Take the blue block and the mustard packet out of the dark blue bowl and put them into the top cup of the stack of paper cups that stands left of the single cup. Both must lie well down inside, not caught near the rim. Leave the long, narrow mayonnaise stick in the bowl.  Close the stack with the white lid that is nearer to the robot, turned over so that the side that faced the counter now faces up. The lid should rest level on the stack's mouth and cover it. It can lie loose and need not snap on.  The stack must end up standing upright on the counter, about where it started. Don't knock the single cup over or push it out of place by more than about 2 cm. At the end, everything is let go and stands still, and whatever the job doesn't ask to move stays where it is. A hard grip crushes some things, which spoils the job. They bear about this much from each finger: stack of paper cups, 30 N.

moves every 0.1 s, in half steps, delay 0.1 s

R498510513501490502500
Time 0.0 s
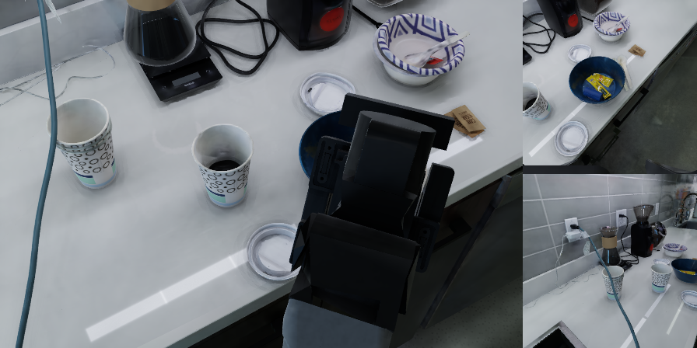C554 R528642335526566571594499467074

R498520526502482506500
R493544547501464510489
R490572563496450514489
R480608585490432520490
R473634596487420523493
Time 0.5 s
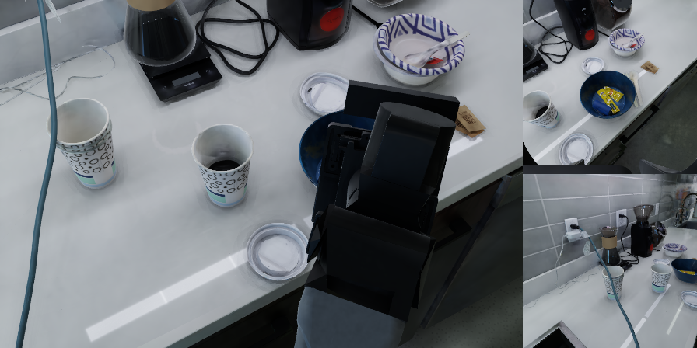C554 R529642343514560579598502481059

R467638602488412527490
R465626603494410527495
R464598601503418522493
R464576593509426520500
R469558576510442516500
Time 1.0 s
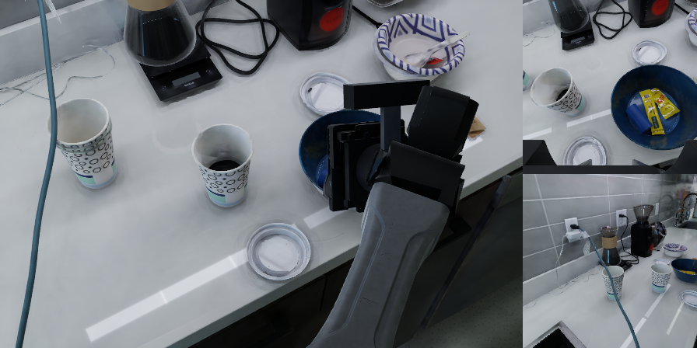C554 R526666363467565569594518528042

R474552568508454512500
R480546547503468509500
R481540536503476508500
R480532523500482506500
R484528514498488507500
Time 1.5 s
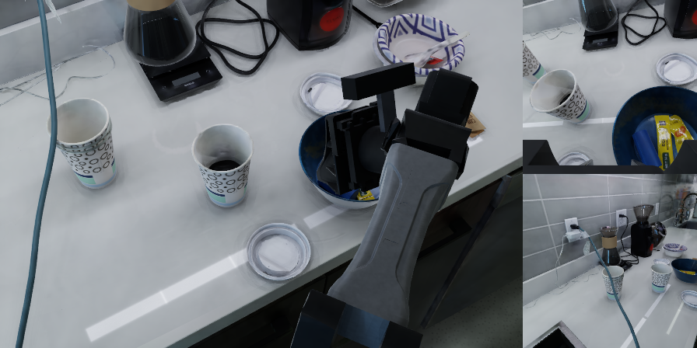C554 R525673374449560562585521549042

R485528507496492506500
R489530504496494506500
R489532504494494506500
R488532502494494506500
R489532504493494504500
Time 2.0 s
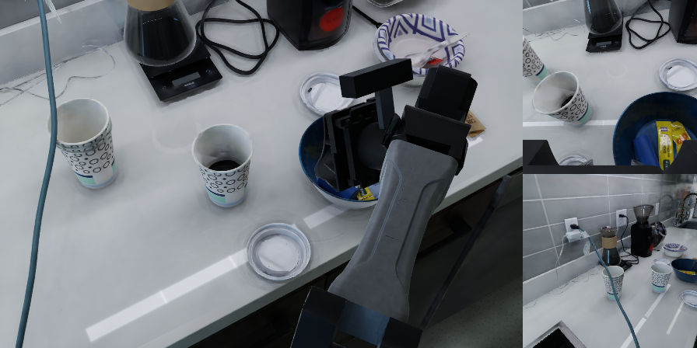C554 R524672375447558562583520552042

R490528501493496504500
R494518500
R498504501
hold
hold
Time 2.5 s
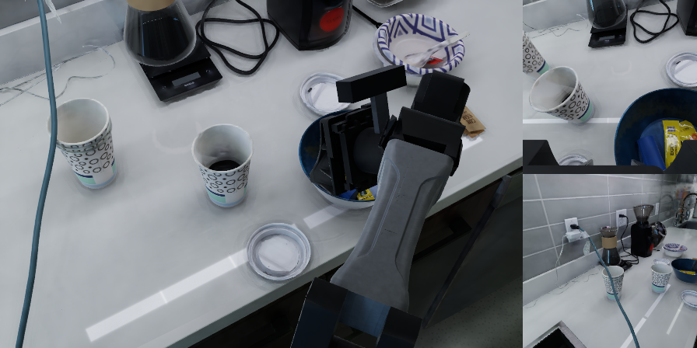C554 R523676376445559559582523553042

hold
R507504515502500499500
R512508530504500501500
R517514545507500502500
R519522551508500504500
R520528552506500504500
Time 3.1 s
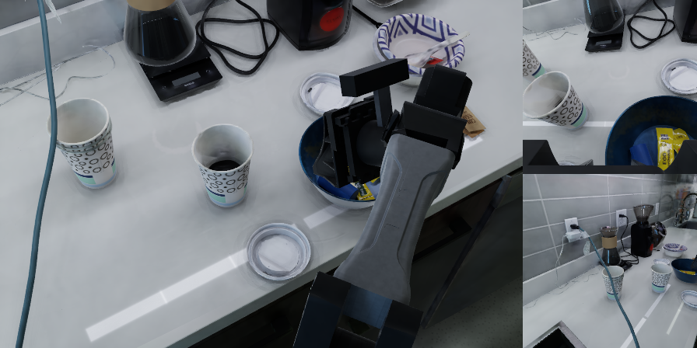C554 R524677381444557560581522554042

R520532552
R515542533497500505500
R508552516493502504500
R503554503489502506500
R503554501489502504500
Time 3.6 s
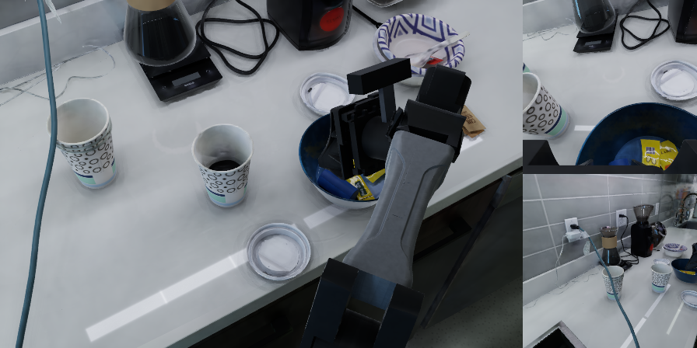C554 R527685388443555560580522555042

R502556499487502506500
R501556497487502506500
R501546497489502504500
R501536497491502503500
R501532497492502503500
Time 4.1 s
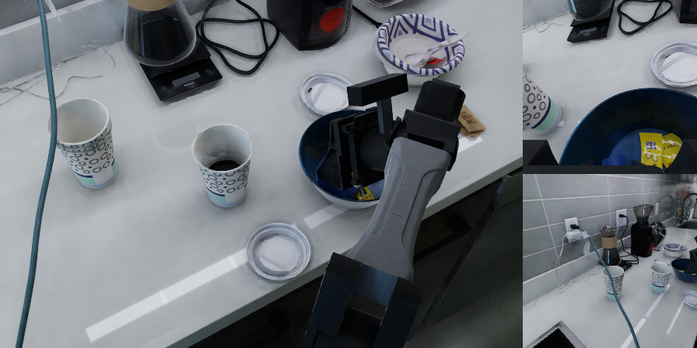C554 R527693389441557557580528554042

R502528499494502502500
R501526497494502502500
R501528497494502502500
R501526497494502502500
R501526496492502503500
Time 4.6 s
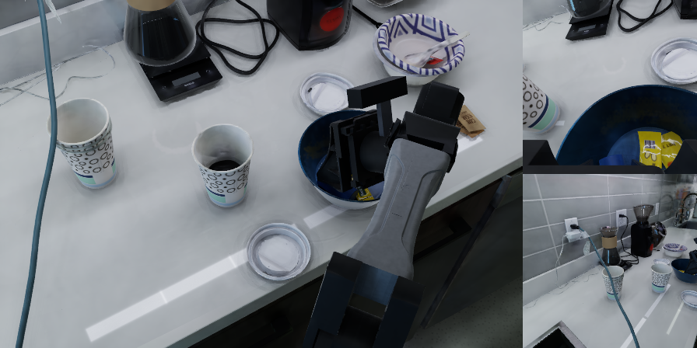C554 R527694389441557557579528554042

R501526496492502503500
R501524496492502503500
R501520496494502502495
R501514497496502501495
R501510496496502501492
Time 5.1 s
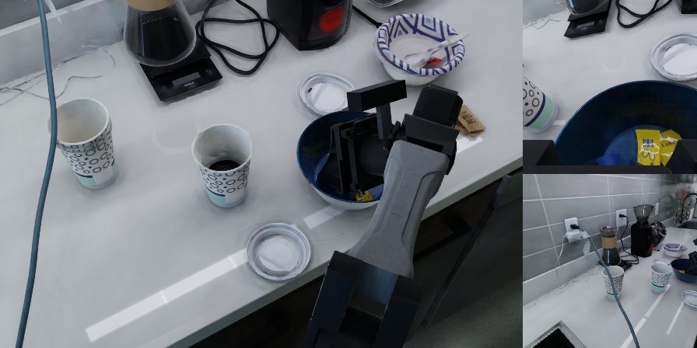C554 R527697389441558556579530553037

R501506497498502501492
R501504497498502501492
R503504497497502499492
R503504497497500499495
R503504497497500499495
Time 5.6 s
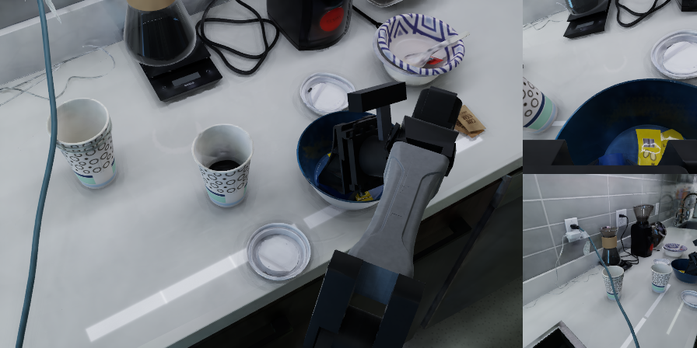C554 R527697389440557556579531553028

R503502497499500498506
R504502499
R506504498
R504504499
R504504499
R504504499
R504504499
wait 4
R502484499503500497500
R502466499505500496500
R500432500512500492500
R500398500520500489500
R499354498529502486500
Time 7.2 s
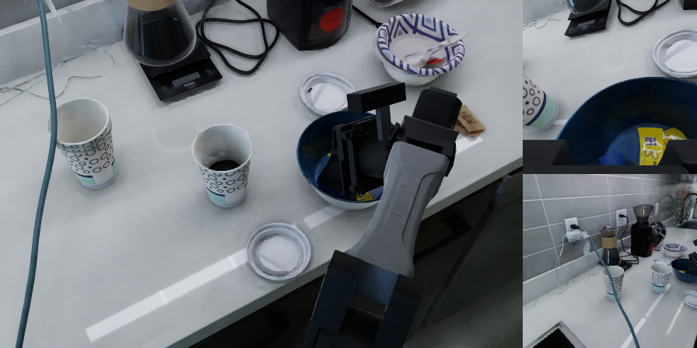C554 R527697388441558556579530553028

R494312494539500485500
R471276495545500485500
R448262496548500486500
R404286497539502491500
R366318497528504497500
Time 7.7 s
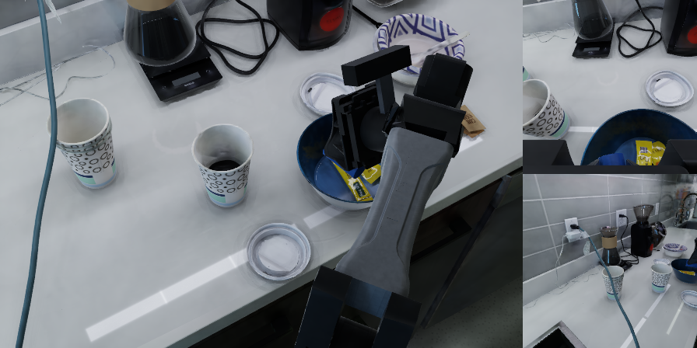C554 R526673387449555566583512554028

R338352496516506503500
R332370496511510507500
R336388494509514508500
R339396493511518507500
R339414491513520506500
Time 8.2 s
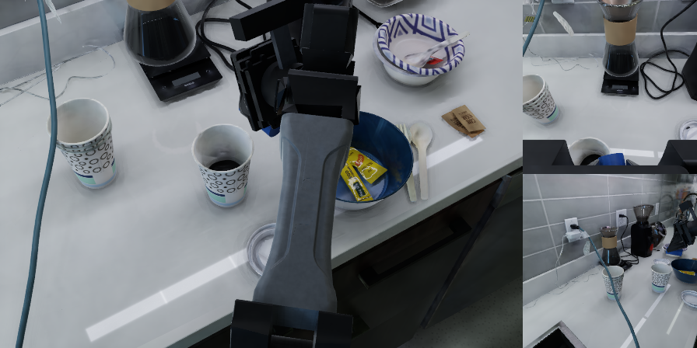C554 R494656390452552570584504555028

R339426491513520508500
R342444490511520509500
R348456492511520509500
R361464494511522509500
R372472497511520509500
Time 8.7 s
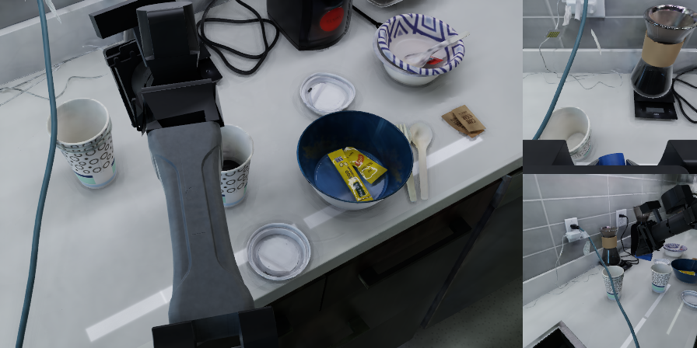C554 R458654391458551575587499549028

R395486502510518509500
R410502507505516509500
R436506509503514509500
R451496510504510511500
R467468509508506512500
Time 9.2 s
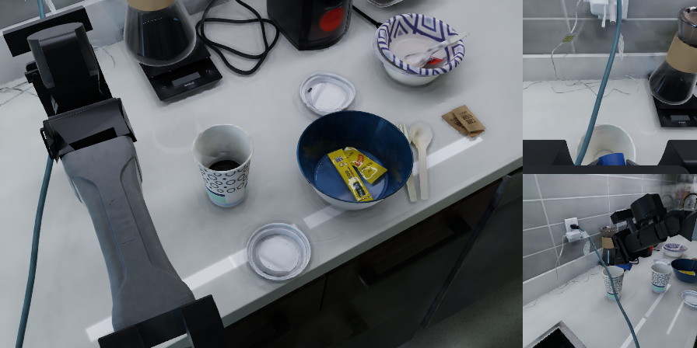C554 R439659391465550579591496542028

R477454506511504513500
R479448505511500513500
R476446504511498515500
R475448502510496516500
R475448500510496516500
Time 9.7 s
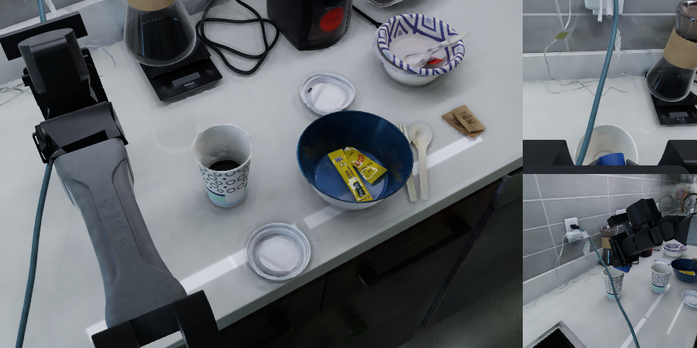C554 R438661391469551580592495539028

R475448500510496516500
R477452499509496514500
R482464498506496511500
R488478496502496506500
R494488496
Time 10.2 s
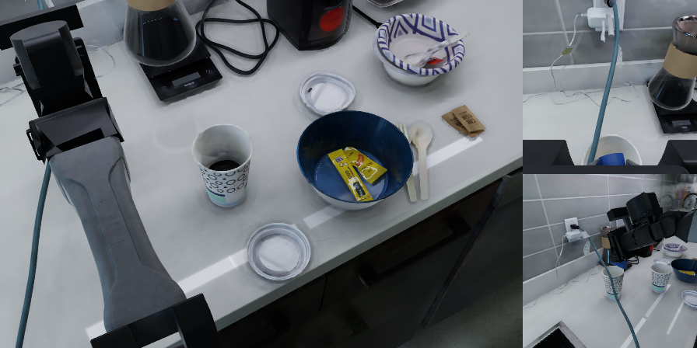C554 R436656392467546582592498538028

R497492497
R499502496
hold
hold
hold
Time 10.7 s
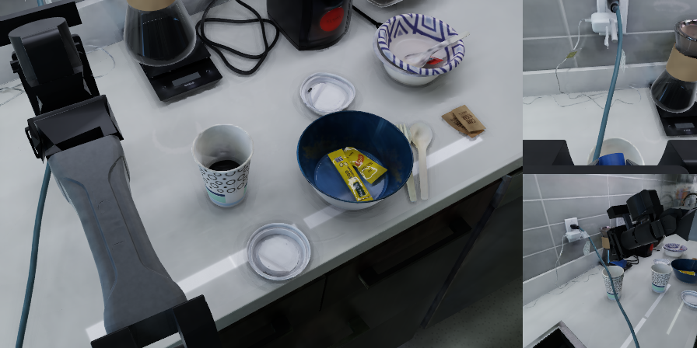C554 R435654392465545582592500539028

hold
hold
R499504511499506503500
R496508520496510508500
R492518532494516513500
R491538537489520512500
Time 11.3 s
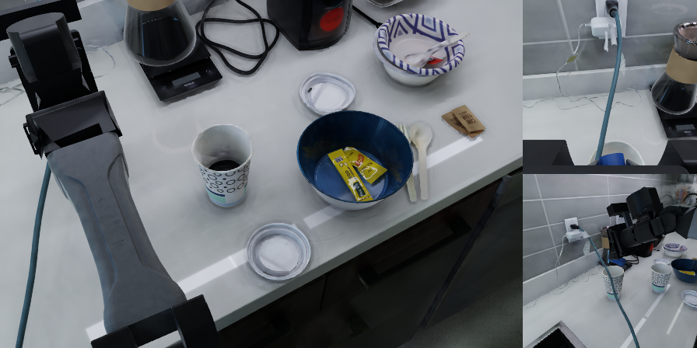C554 R434652393465544583592502538028

R494556534485518507500
R499564528486516503500
R501560521489512499500
R503552516491510499500
R504546513493508498500
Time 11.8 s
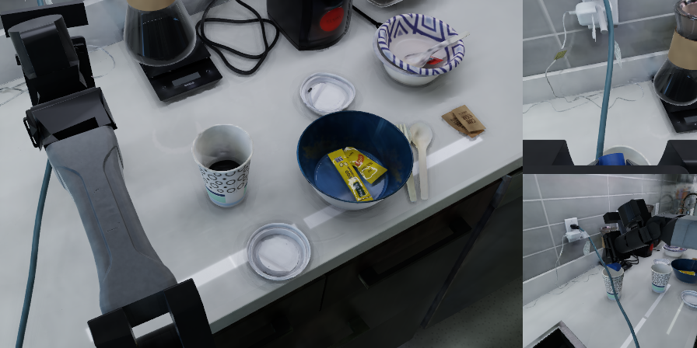C554 R432661397468549581594508532028

R504544513492508496500
R504548513492506496500
R504554513492506494500
R506558511492506494500
R506560511491506492500
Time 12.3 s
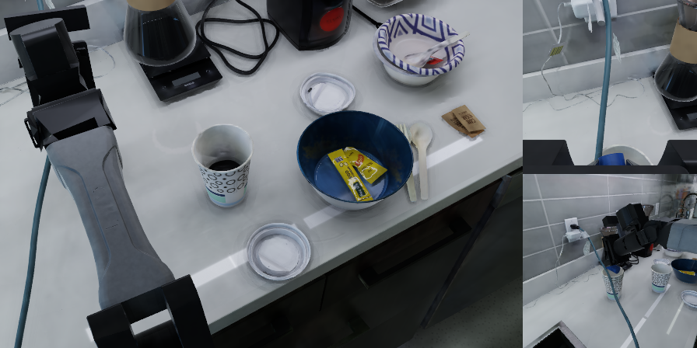C554 R432663398468550581594510531028

R508562510491506492500
R508562510491506492500
R507560508491506492500
R509560508491506492500
R509560508491506492500
R509560508491506492500
R509560508491506492514
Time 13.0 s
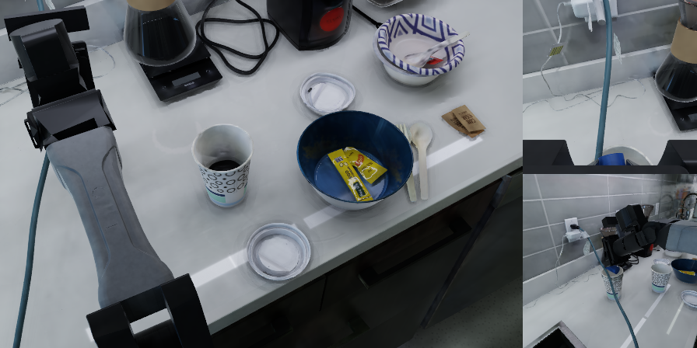C554 R431664399468549581594510531028

R510558505489506493508
R511552502489504493500
R508546499489502493495
R508542497491502492500
R506540498492500494500
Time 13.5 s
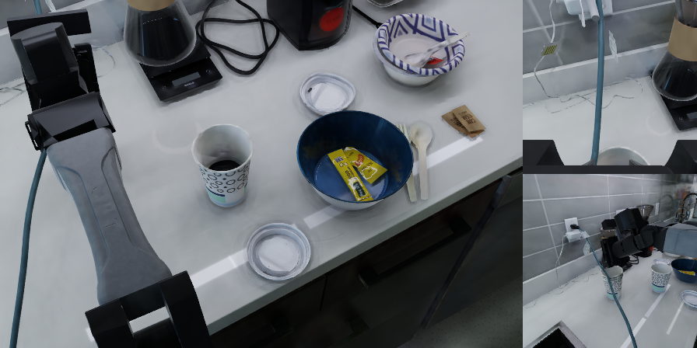C554 R432665400470549582595509529037

R505540496491500492500
R505540496489500493500
R507538496489500493500
R505536496492500494500
R505534496492498494500
R507538496489498493500
R507538496491498492500
R505536496491498492500
R507538496491498492500
R506538494491498492500
R507538496491498492500
R506526494492498494500
R508512491494498496500
R509496489497498497500
R510482486499498498500
R511466484502498499500
R513450481504498501500
R515434476509498501500
R520418472511498502500
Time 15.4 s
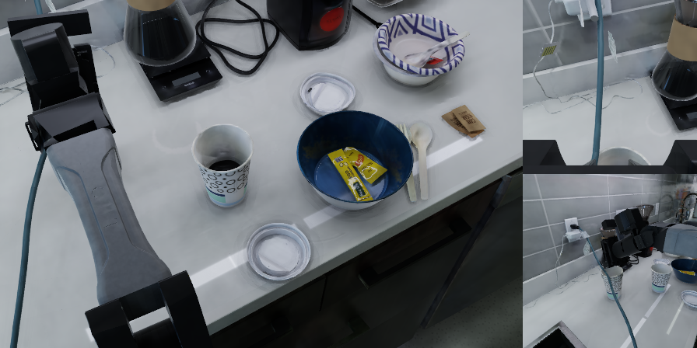C554 R432665400471549582595510528036

R531416460518494502500
R538414449522490501500
R548418429527484499506
R552398421537478502506
R555406418546474505511
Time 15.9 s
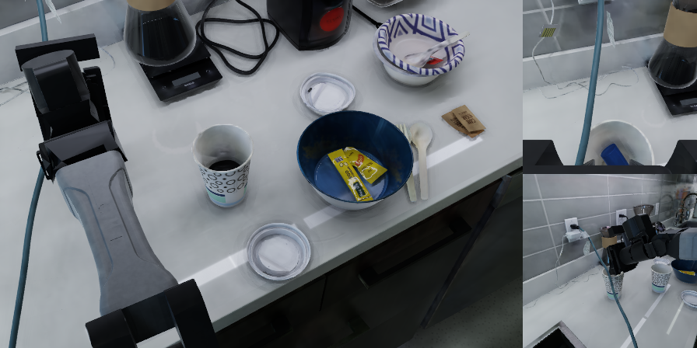C554 R437670391470549582595506531040

R552426423549470507507
R533474442545470508514
R514514461539472508509
R499536479533474510514
R492542488529476509507
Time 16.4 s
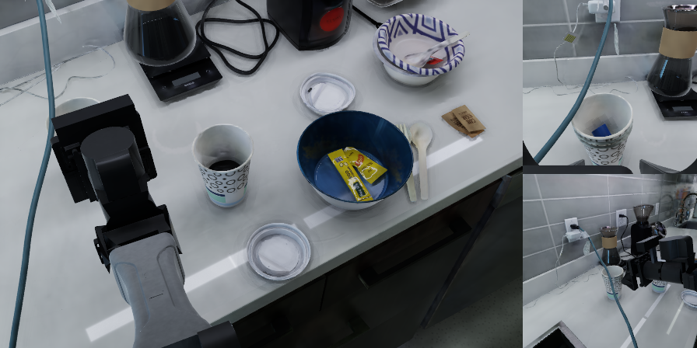C554 R445675381459526587590501543062

R487538506525478511509
R487552511517480507500
R486542515512482504505
R485522518512484504500
R486490520514486504500
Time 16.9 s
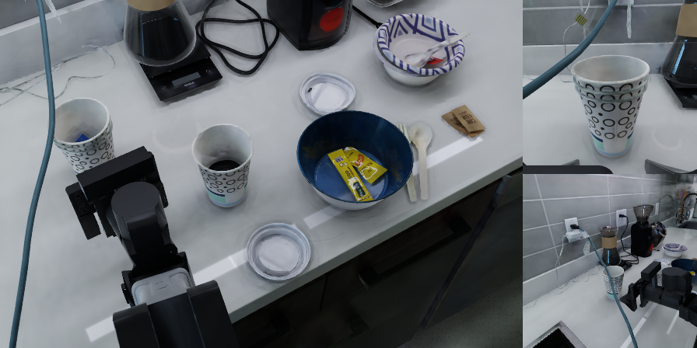C554 R443694382450517585586501550073

R488472521516486503500
R491452522516490505500
R493438523519490506500
R493432523519492506500
R493432523519492506500
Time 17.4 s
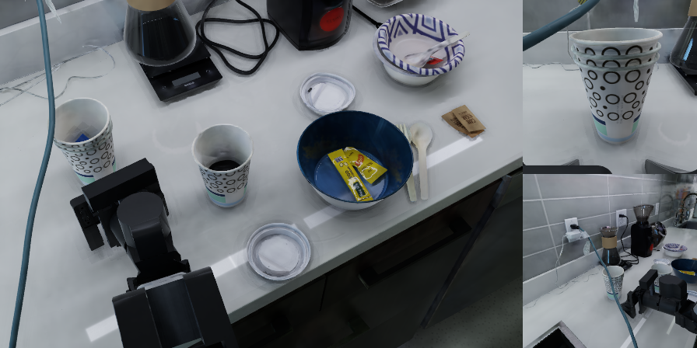C554 R442701382447518583585502553073

R495432523518494504500
R495432523518494504500
R495432523518494504500
R494436521516494505500
R496448514514496504500
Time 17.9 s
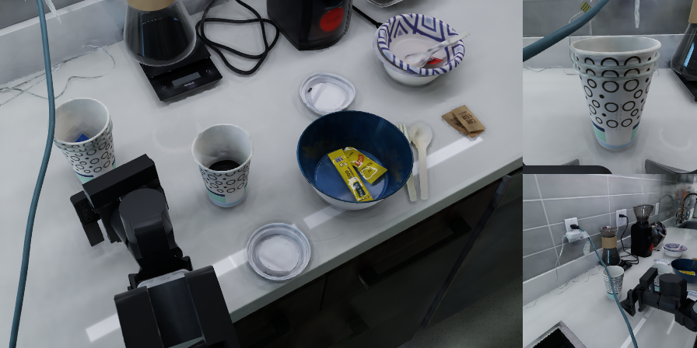C554 R442698384446515583584501555073

R496464506509498501500
R498474501
R498476501
R498478501
R498478501
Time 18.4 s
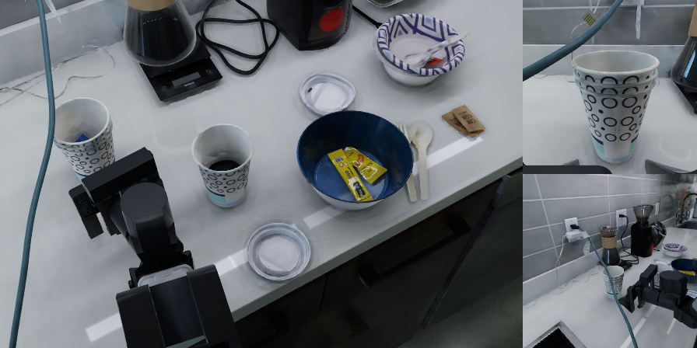C554 R441696385445512582583500556073

R498480501
R500488500
hold
R500504500
R499506498
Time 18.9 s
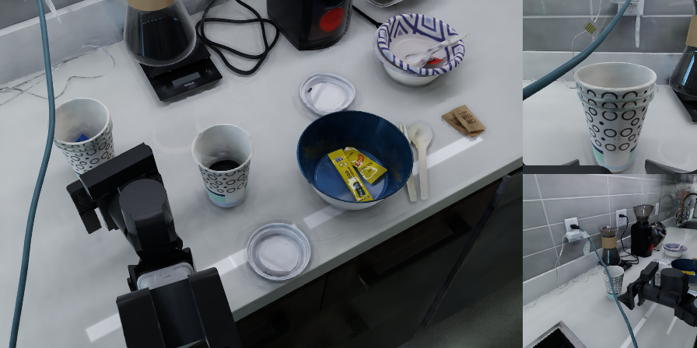C554 R441692385445510583583499556073

R500504500
hold
R500504500
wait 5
R496510508
R491516518500498500500
R487526525498496501500
R485546530496496499500
R482568527490494497500
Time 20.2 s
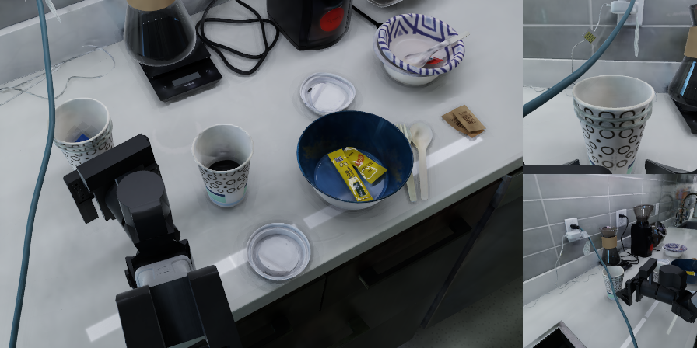C554 R440689389444506583583498556073

R479574524489492498500
R478562522490490497500
R477552520493490498500
R478546516493490498500
R481548513493490498500
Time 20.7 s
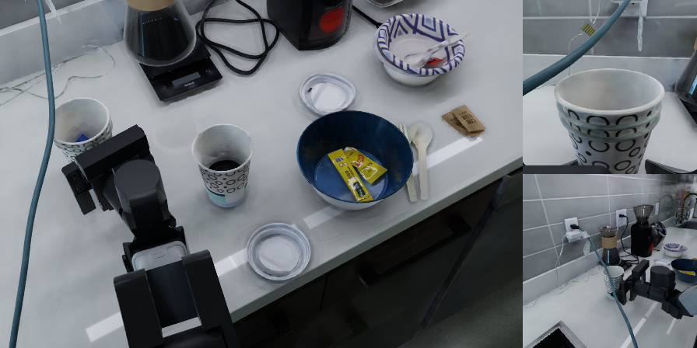C554 R437693395442507581581499558073

R487550506492492496500
R490552501492494496500
R493552498492494496500
R495550497490496497500
R494550496490496497496
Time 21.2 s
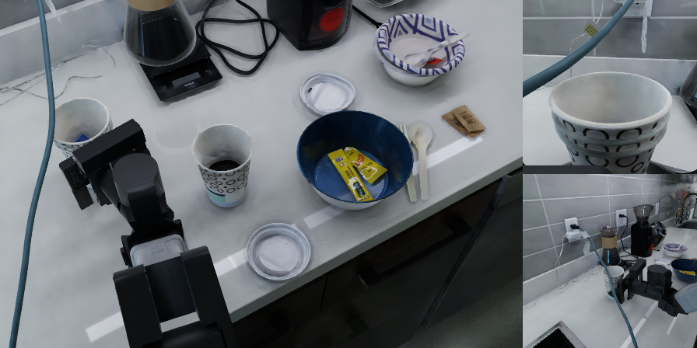C554 R435693396440507580580498560073

R494548496493496498500
R497542497493496498500
R499532496495498497500
R497512499
hold
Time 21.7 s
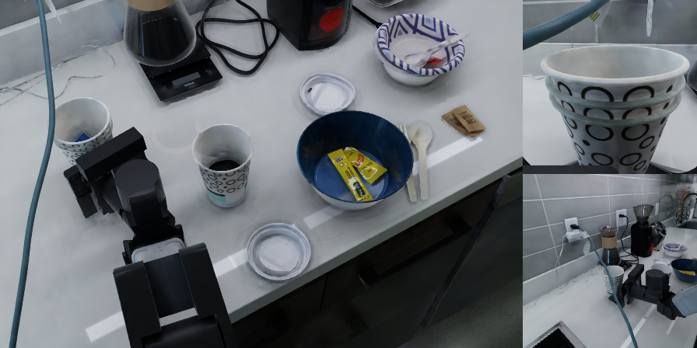C554 R435700396439511579579500561069

R500494500
R500494500501500502495
R500494500501500502495
R500494500501500502495
R500496500
R500496500
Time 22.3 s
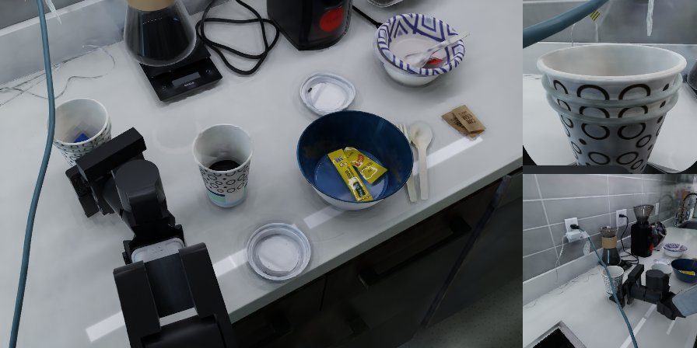C554 R435700396439511579579499561062

R500496500
R500496500
R500496500
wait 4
R509498501
R518498502
R525498504
R532498506
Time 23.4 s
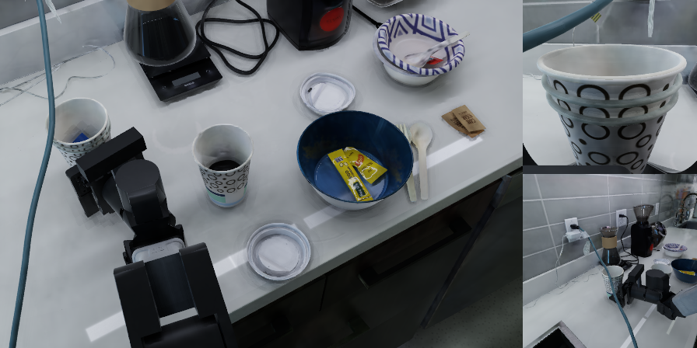C554 R435699396438510578578500562062

R529498505
R520498502
R512498498
R508498497
R508498497499500498512
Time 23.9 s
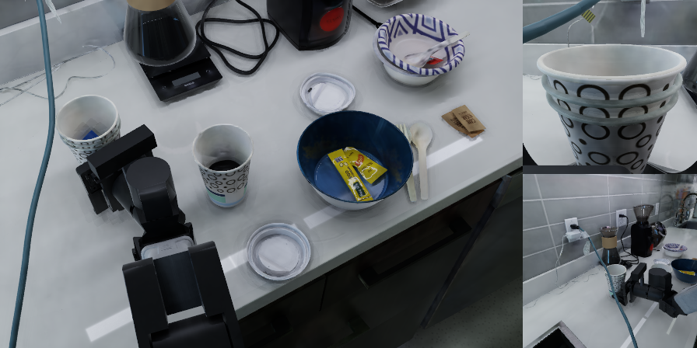C554 R438699397439510578579500562062

R510498499499502498512
R510498499499502498506
R510498499
R508498497
R506498498
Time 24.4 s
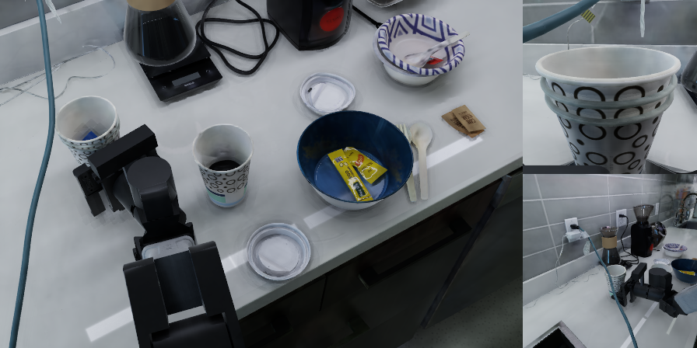C554 R438699397439510578579500562074

R503498497
R503496497
R502492499
R503490501
R503492501
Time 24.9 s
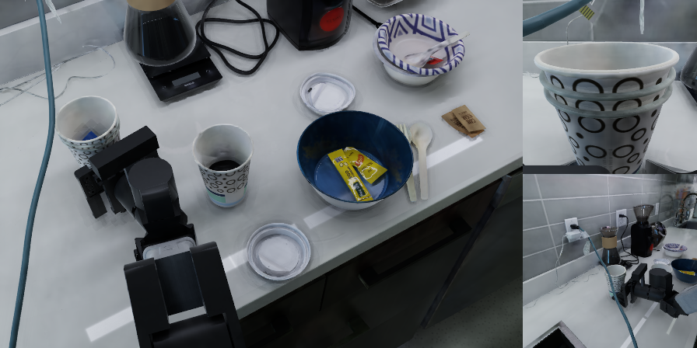C554 R439700396439511578579500562074

R503496501
hold
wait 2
R503504503
R508504506
R510504509
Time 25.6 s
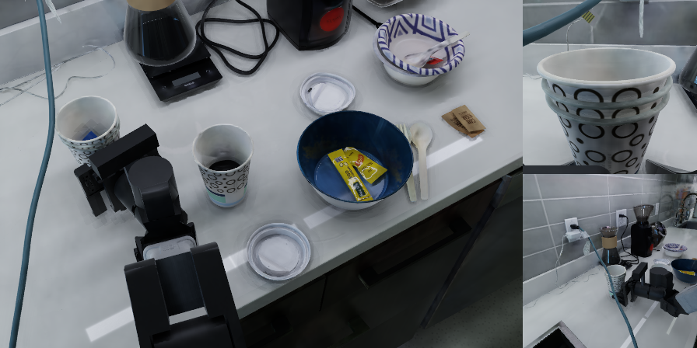C554 R439699397439511579579499561074

R510504509
R505502509
R501502508
R498502507
R496500506
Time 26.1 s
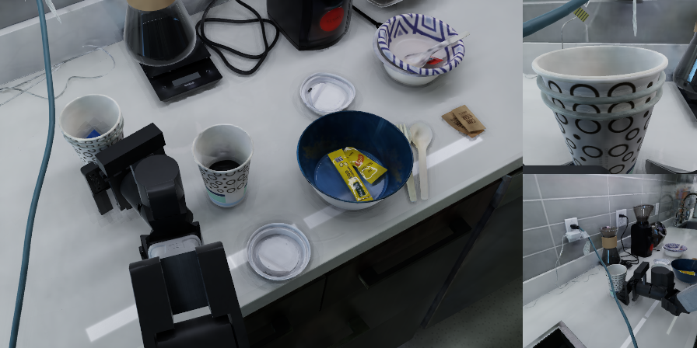C554 R441699397440511579580500560074

R496500506
R496500506
R496500506
R496500506
R496500506
R496502506
R497506503
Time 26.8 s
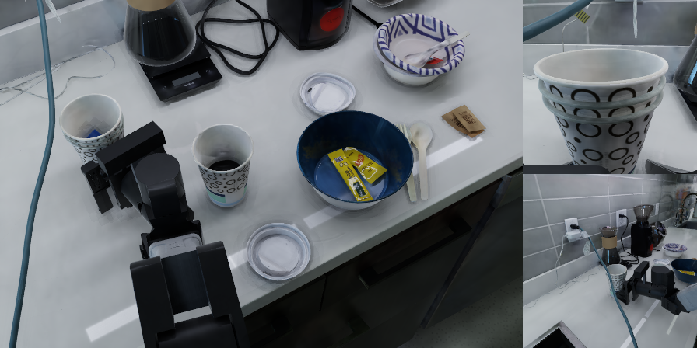C554 R441698398439511579579499561074

R498510501
R498514501
R498514501
R500514500
R500514500
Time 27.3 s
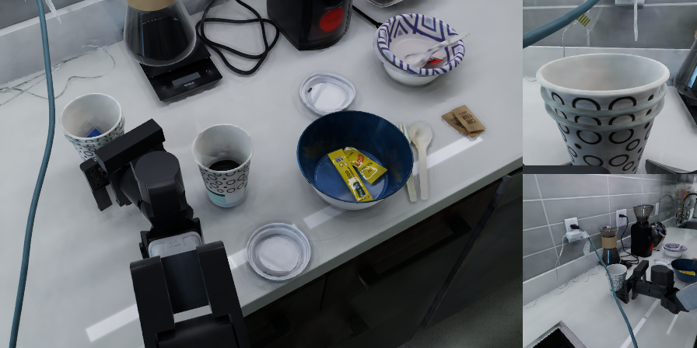C554 R441698398439510579579499561074

R499510498
R500504500
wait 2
R496498487500504500500
R491496473500508500500
R500490458500516500500
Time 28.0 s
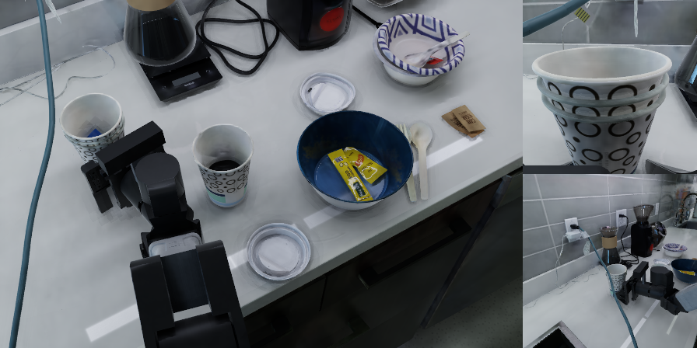C554 R441699398439510579579499561074

R510486444496524501500
R512448437498528501500
R517432433496532501500
R522400440494532500500
R524378447493532498500
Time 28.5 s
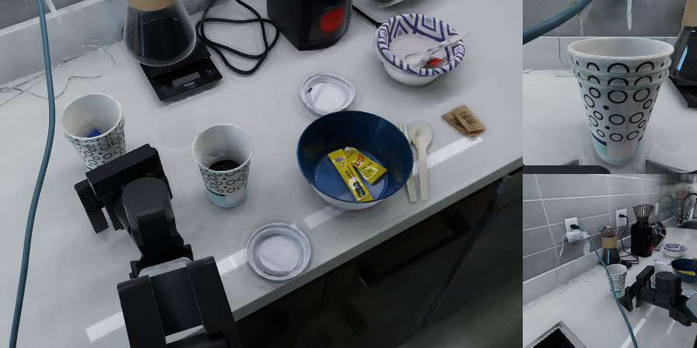C554 R443699388450517585586499551074

R523350461493530498500
R521336468491526499500
R535324484489528499500
R551304495492534501500
R590320503493548504500
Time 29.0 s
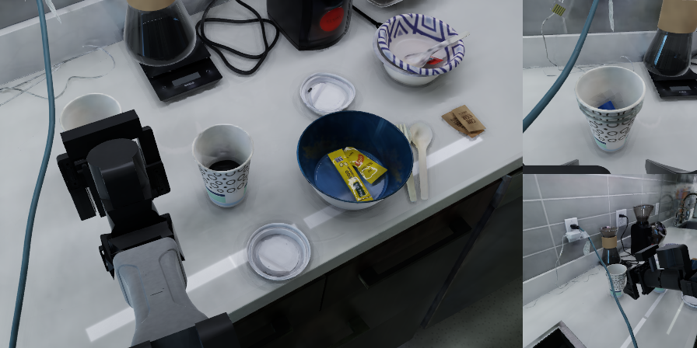C554 R448680380465538586593499538074

R619344508492558509500
R657392514489570510500
R677426516487578511500
R679446518487580511500
R671466520484580510500
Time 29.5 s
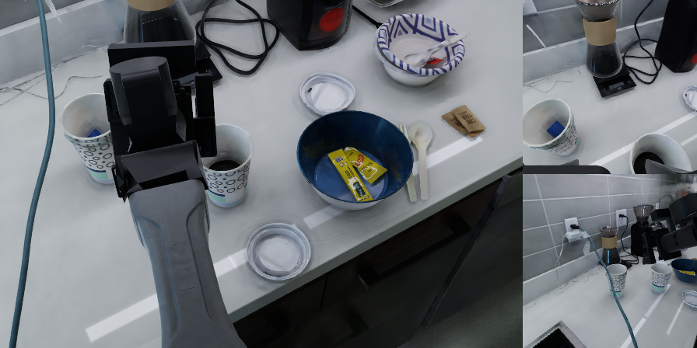C554 R473658382497551586600502502074

R670488521482578510500
R670500521482576508500
R670510521484570510500
R666514522490566508500
R656536519494554506500
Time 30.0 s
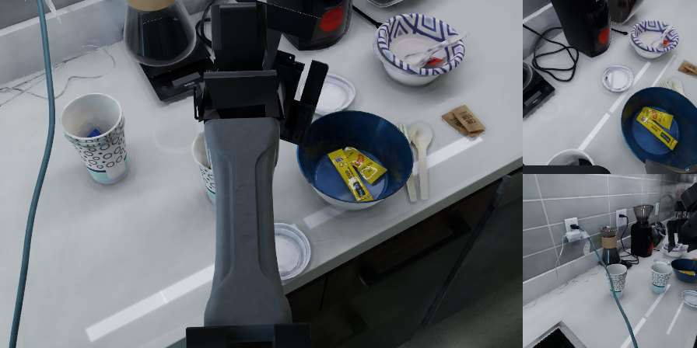C554 R508658385532566568590501456074

R646554518496546506500
R622574511496534506500
R605584511496526506500
R568586509497518503495
R537598504493512504495
